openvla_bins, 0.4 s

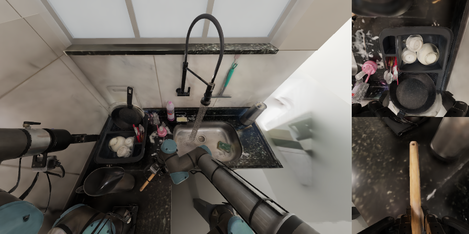R -125 361 685, -30 70 64, -77 -58 27, 19. L -402 95 460, -1 13 99, -100 2 -1, 88. Camera 853, 0 -58 -82

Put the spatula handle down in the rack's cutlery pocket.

129 86 101 191 93 101 1 128 128 128 128 128 128 255
